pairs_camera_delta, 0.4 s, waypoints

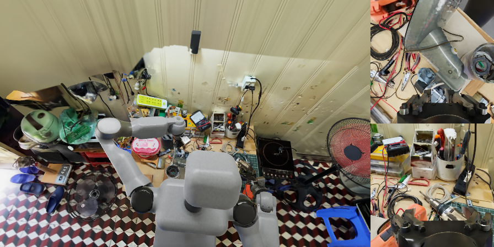R 368 284 1270, -17 -40 90, 98 -13 13, 88. L -21 182 1295, 8 59 80, -77 55 -32, 26. Camera 1416, 2 -47 -88

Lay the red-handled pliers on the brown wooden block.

R: grip=+1 | L: position x=+84 y=-22 z=+71 rotation rx=-0.1 ry=+6.9 rz=+12.2 grip=-1
